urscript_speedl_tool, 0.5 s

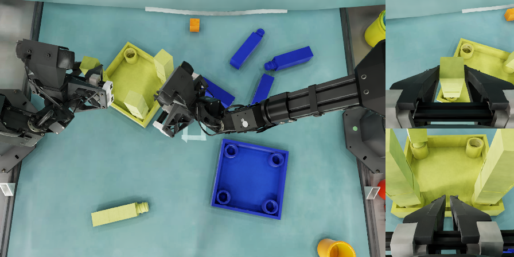R -73 627 217, -70 54 46, 55 0 84, 4. L -213 542 248, 18 59 79, 98 -1 -22, 30. Camera 668, 1 98 21, 100 -1 0

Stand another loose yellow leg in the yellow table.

speedl(in_tool([-0.002, -0.001, 0.000, 0.00, 0.00, -0.01]), a=5) # right
rq_move(238) # right
speedl(in_tool([-0.018, -0.001, -0.007, 0.00, 0.14, 0.01]), a=5) # left
rq_move(191) # left
